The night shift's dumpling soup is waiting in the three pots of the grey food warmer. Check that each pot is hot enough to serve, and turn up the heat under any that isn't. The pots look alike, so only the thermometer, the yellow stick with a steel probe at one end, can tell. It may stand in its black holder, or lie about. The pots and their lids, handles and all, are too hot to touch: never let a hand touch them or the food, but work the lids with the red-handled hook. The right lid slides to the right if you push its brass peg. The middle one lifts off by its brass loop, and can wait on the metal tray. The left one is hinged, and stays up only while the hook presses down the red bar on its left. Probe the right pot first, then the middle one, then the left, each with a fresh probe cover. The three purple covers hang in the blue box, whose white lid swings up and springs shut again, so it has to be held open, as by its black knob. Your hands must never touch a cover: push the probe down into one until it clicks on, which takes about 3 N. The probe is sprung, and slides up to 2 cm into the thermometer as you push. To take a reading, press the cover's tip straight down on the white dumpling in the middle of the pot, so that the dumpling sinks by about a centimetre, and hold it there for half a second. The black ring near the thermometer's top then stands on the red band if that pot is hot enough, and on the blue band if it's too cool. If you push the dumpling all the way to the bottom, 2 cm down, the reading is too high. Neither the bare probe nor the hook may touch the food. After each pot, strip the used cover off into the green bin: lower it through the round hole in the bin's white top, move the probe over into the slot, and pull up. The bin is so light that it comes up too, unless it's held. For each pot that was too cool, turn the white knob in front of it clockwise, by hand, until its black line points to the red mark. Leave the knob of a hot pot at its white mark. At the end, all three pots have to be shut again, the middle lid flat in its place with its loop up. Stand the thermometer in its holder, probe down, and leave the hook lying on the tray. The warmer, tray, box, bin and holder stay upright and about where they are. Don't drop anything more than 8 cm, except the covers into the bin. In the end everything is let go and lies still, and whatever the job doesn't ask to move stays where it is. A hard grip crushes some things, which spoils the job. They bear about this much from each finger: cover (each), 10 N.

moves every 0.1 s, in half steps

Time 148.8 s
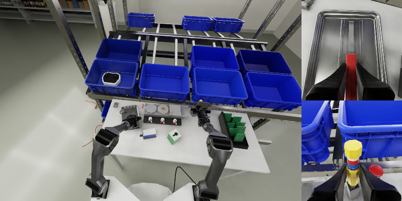C552 R606708406514534593599500484020 L471735389487580558598501521018

R496538502 L501518492
R496522502 L502514494
R496510500 L502508496
R496506500 L502504498
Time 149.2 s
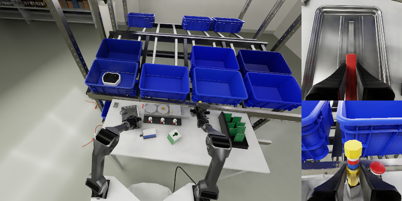C552 R606711407515534593599500484020 L471737388487581558598501521018

R496506498
R496506498
R496506498
R496506500500498500520 L500500500500502500521
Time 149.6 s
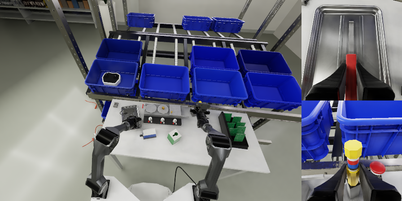C552 R606711407515533593599500484021 L471737388487581558598501520019

R496506500500498500520 L500500500500502500521
R496504498500498502516 L500500500500502500517
hold
hold
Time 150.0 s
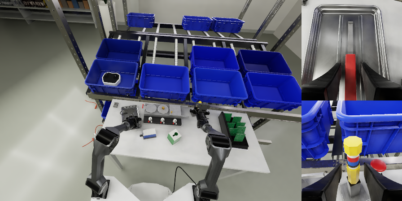C552 R606712406514534593599501484038 L471737388488581558598501520038

R498496502
R500496502
R499492486 L498470502
R496488470 L498442502
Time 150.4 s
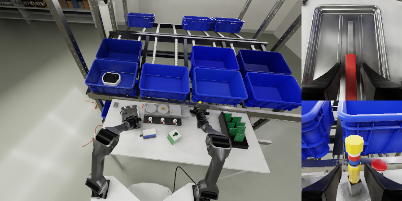C552 R606712406514534593599501485038 L471737388488581557598501519038

R495484456 L498416500
R494476450500502500500 L498402500
R494474452 L498406498
R485486461490500497500 L495418480502496498500
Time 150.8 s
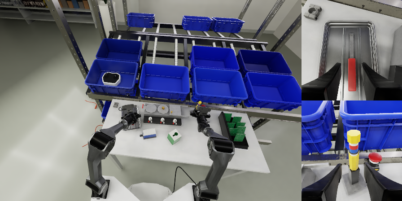C552 R604710398513535593599501485038 L470722387487581557598502520038

R478498470479496494500 L491426465
R464512477465492491500 L493442456
R454526477455488491500 L494458452
R444528476451484492500 L499478466
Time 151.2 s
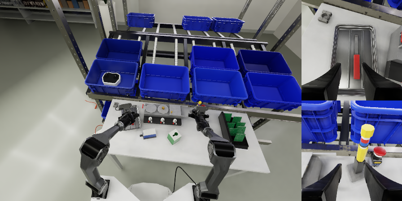C552 R598711394510549586599494492038 L468712381486580558598501522038

R438522475451480494500 L505492482
R433518467454476495500 L508500493
R427516461454474497500 L510504497
R424512456456470497500 L508504497
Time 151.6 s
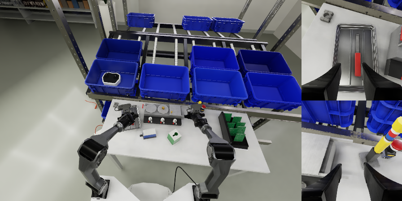C552 R589712390503565576599490504038 L467711380486580558598501522038

R424510452458470501500 L508504497
R426506447460468503500 L508504497
R424504446462468503500 L506502500
R423502442462466505500
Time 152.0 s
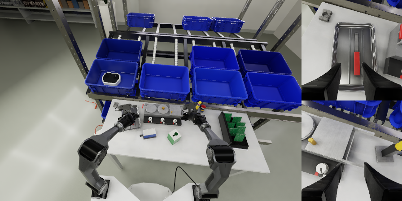C552 R576711384491579561597492525038 L468712380487580558598501521038

R423502438464466505500
R426512447468470506500
R433522459472476506500
R450524470478484506500
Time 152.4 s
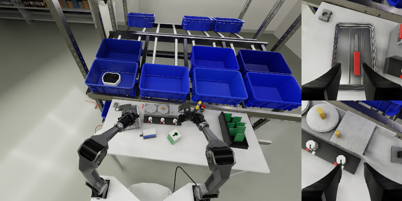C552 R567709379482584552592495539038 L468712380487581558598501521038

R462536479482490505500
R469546486482494505500
R473552490482496505500
R475548492484498505500
